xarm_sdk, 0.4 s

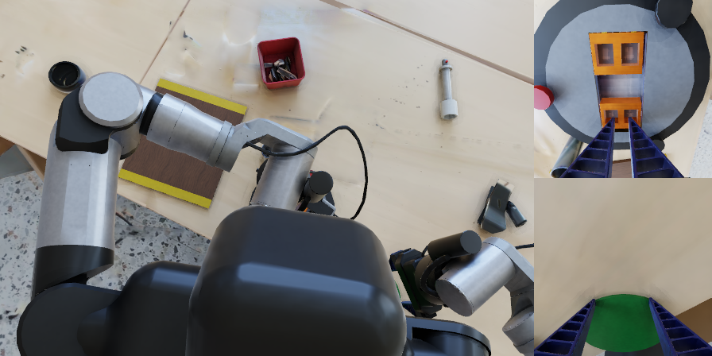R 112 -273 14, -6 11 -99, -87 -49 0, 70. L 253 3 47, 0 0 -100, -93 37 -1, 19. Camera 92 -1 983, 21 3 -98, 14 -99 0
right.set_servo_cartesian([111.6, -273.0, 13.7, 180.0, 7.1, -60.4])
right.set_gripper_position(573)
left.set_servo_cartesian([253.3, 2.7, 46.8, -179.7, -0.2, -111.9])
left.set_gripper_position(157)

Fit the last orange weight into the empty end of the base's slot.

right.set_servo_cartesian([111.6, -273.0, 13.7, 180.0, 7.2, -60.4])
right.set_gripper_position(572)
left.set_servo_cartesian([254.4, 7.9, 46.0, -179.7, -0.2, -111.9])
left.set_gripper_position(162)
